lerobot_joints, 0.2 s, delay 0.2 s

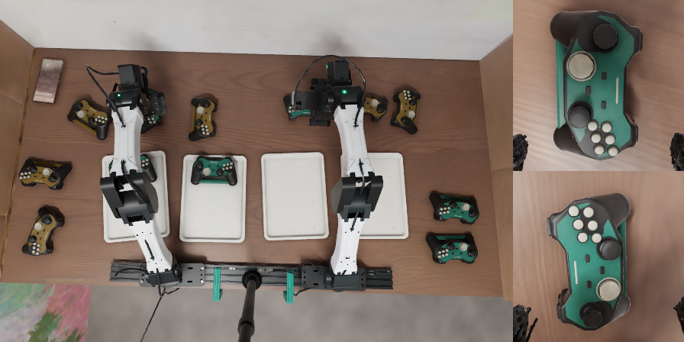R joints 5 139 131 -64 -12 -86, 542 -177 115, 28 22 -93, 96 0 29, 91. L joints 9 134 119 -58 -5 -3, 518 356 103, 28 16 -95, 23 -97 -9, 92. Camera 142 8 1147, 17 -1 -99, 2 -100 1
{"right_j1.pos": 4.8, "right_j2.pos": 139.1, "right_j3.pos": 131.0, "right_j4.pos": -63.8, "right_j5.pos": -12.1, "right_j6.pos": -86.2, "right_grip.pos": 99, "left_j1.pos": 8.8, "left_j2.pos": 133.5, "left_j3.pos": 118.5, "left_j4.pos": -57.6, "left_j5.pos": -5.0, "left_j6.pos": -2.7, "left_grip.pos": 100}

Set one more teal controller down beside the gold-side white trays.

{"right_j1.pos": 4.4, "right_j2.pos": 138.9, "right_j3.pos": 128.1, "right_j4.pos": -62.6, "right_j5.pos": -11.2, "right_j6.pos": -86.4, "right_grip.pos": 100, "left_j1.pos": 8.8, "left_j2.pos": 133.8, "left_j3.pos": 119.1, "left_j4.pos": -57.7, "left_j5.pos": -4.8, "left_j6.pos": -2.7, "left_grip.pos": 100}
